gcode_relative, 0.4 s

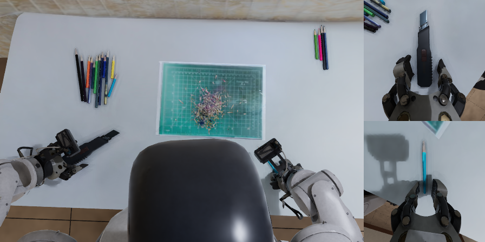R 191 -270 12, 25 17 -95, 55 -84 0, 31. L 249 303 18, 34 -57 -75, -86 -51 0, 62. Camera 128 7 1313, 16 0 -99, -2 -100 0

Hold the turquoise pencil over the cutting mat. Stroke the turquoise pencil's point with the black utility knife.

T1 G91 G1 X1.9 Y-0.2 Z1.6 A0.0 B0.0 C0.0 S29.9
T2 G91 G1 X-0.4 Y-1.9 Z0.8 A0.0 B0.0 C0.0 S61.9
